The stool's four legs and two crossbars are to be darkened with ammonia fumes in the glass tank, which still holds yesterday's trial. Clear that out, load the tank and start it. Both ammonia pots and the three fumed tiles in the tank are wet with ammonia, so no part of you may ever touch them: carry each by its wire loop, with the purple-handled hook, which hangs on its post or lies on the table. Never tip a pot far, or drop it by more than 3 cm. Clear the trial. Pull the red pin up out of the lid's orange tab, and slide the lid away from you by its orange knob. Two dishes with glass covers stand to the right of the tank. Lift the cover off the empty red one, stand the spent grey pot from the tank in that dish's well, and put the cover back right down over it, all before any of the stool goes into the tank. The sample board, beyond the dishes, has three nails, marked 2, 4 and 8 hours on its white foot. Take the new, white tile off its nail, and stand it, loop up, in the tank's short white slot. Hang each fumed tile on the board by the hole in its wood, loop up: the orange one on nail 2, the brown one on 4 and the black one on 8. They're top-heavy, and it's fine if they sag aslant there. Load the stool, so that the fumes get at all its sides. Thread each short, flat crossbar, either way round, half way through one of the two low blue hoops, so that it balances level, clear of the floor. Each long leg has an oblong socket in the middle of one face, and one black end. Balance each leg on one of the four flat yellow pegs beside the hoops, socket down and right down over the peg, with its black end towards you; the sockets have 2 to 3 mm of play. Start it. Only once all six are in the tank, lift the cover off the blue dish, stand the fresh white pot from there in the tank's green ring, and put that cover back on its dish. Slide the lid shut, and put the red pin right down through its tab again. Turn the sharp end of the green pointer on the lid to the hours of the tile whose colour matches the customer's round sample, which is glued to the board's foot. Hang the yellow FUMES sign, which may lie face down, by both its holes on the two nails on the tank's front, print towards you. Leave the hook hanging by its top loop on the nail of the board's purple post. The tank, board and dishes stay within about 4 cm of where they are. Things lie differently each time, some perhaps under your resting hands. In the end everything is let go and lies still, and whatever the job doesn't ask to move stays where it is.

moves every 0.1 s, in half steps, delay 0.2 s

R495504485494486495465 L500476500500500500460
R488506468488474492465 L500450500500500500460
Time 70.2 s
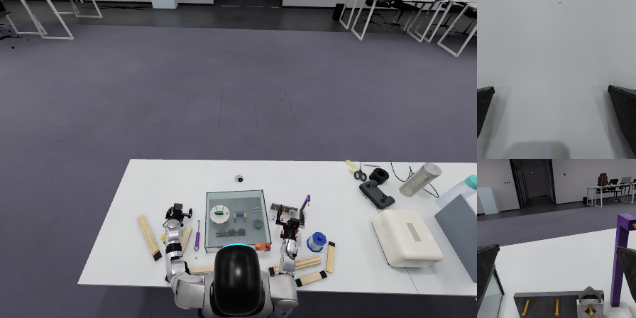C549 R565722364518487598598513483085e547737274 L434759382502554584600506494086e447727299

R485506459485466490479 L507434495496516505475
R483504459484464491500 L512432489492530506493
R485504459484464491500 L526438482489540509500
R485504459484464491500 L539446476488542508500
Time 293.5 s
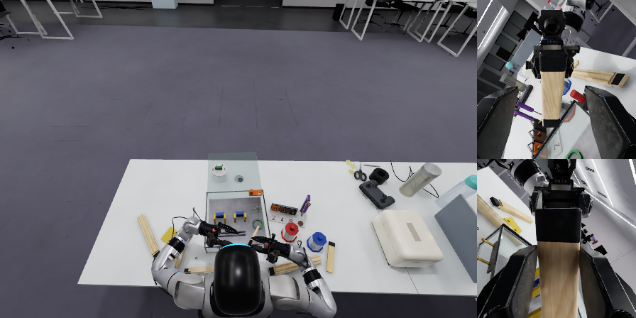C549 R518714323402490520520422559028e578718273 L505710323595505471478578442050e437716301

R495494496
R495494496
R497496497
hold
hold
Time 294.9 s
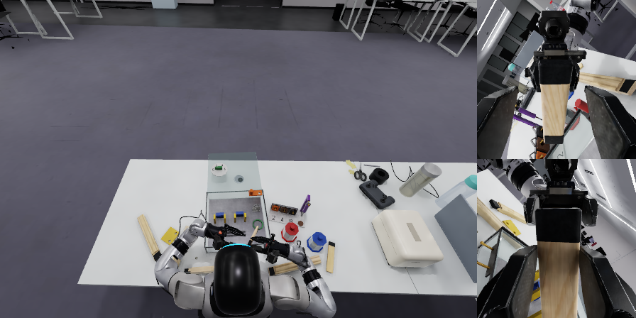C549 R517713322402489519520421558028e578718274 L512710321596503471480580443050e439718301

L515506495
L515506495
L511506496
L512506495
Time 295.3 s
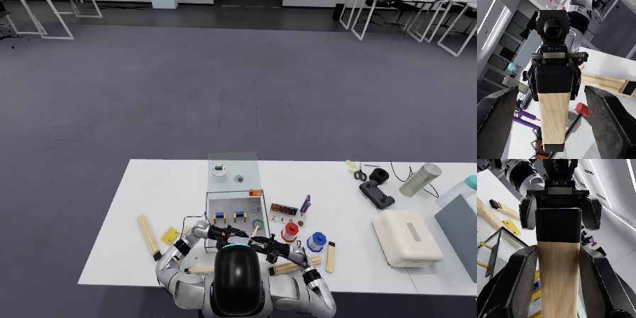C549 R517713322402489519520421558028e578718274 L514710320596504472480580443050e440719301

L515506495
L512504495
L507504498
L503504500
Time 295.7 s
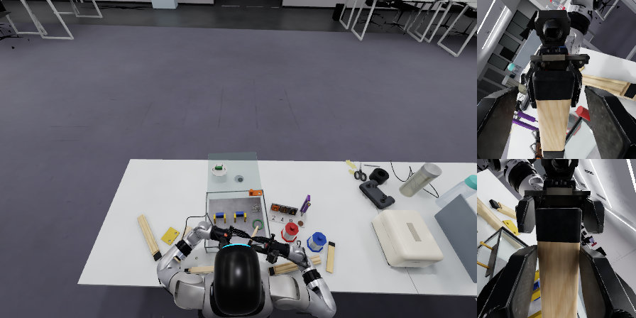C549 R517713322402489519520421558028e578718274 L516710319596504473480580443050e441720302

L501504498
L501504498
L501504498
hold
hold
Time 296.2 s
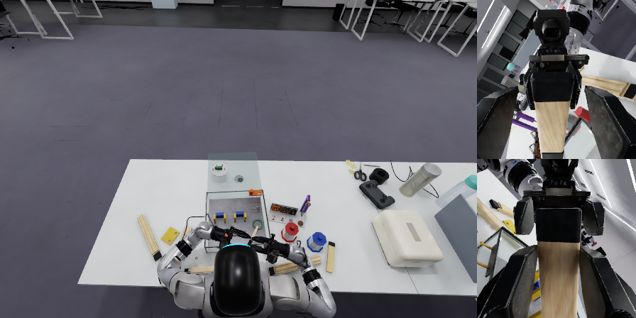C549 R517713322402489519520421558028e578718274 L517711319596504473480580443050e441720302

hold
hold
L500500500501500498460
L500500500500500500460
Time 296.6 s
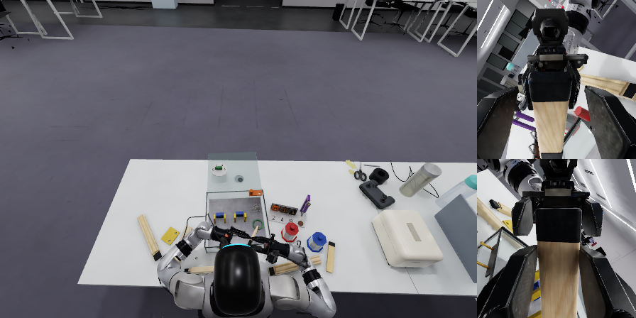C549 R517713322402489519520421558028e578718274 L517711319596505472480580443050e441720302

L500500500500500500465
L500500500500500500473
L502500501500500500473
L502500501500500500473
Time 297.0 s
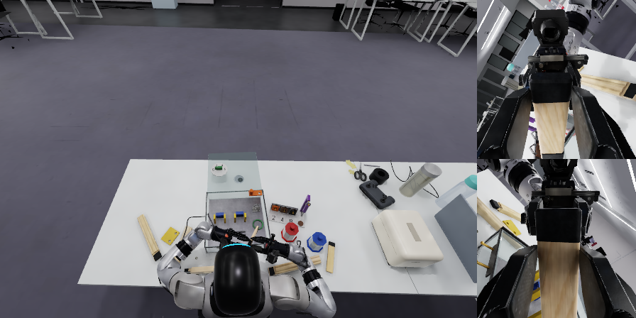C549 R517713322402489519520421558028e578718274 L517711319596505472480580444028e441720302

L500500500
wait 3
R500500500500500500522
R500500500500500500522
R500500500500500500517
hold
hold
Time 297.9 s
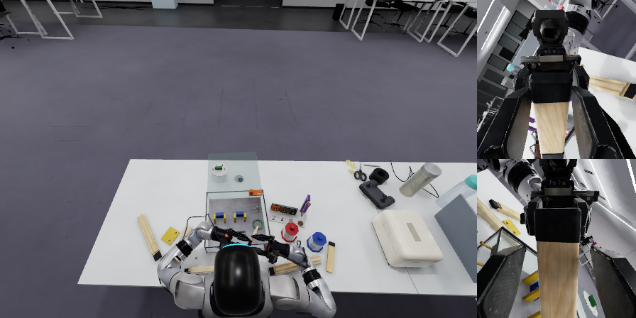C549 R517713322402489519520421558047e578718273 L517711319596505472480580444028e441720302

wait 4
R520502496
R535504493
R545504494
R529500496
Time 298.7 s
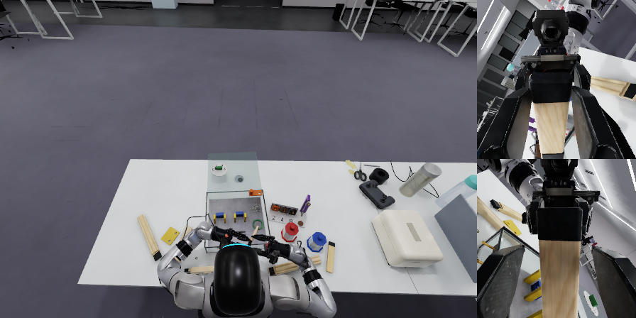C549 R518714322402489518520422559048e578718273 L517711319596505472480580444028e441720302

R525500498
R524502497
R525502495
R522502495
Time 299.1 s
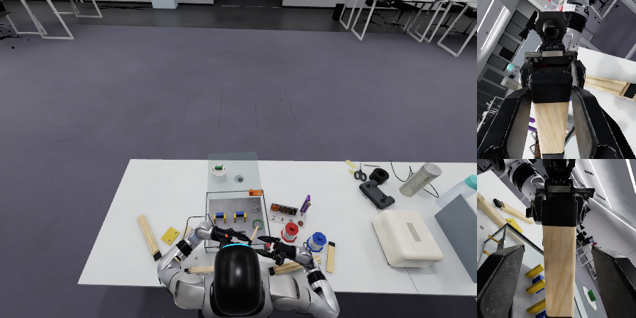C549 R524714321402489518520421559048e579716272 L517711319596505472480580444028e441720302

R521500497
R521500500
R520502498
R515502497
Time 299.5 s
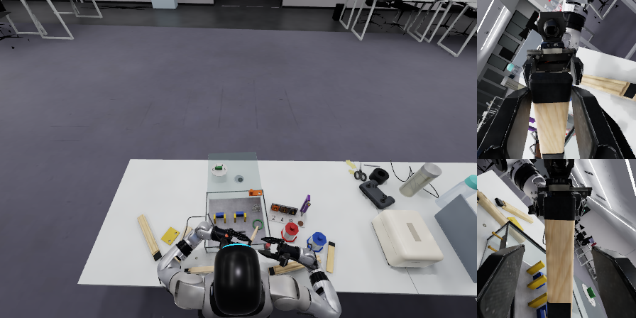C549 R527714320402489518520421558048e580714272 L517711319596505472480580444028e441720302

R508502499
R506502500
R504502501
hold
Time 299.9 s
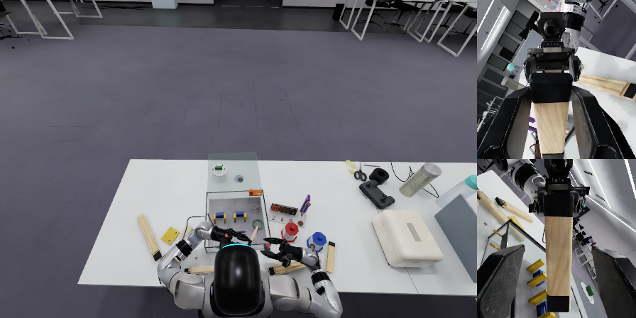C549 R529714320402488518520421558048e580713272 L517711319596505472480580444028e441720302

hold
hold
hold
hold
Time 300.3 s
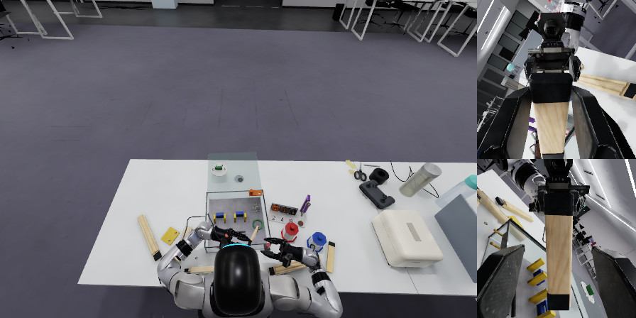C549 R529715320402489519520421558048e580713272 L517711319596505472480580444028e441720302

R500500500498500499532 L502504504507494514490
R500500500498500499532 L503508505515488526490
R500500500500500500518 L506508508520484533490
L508506509520484535490
L508506515520484535490
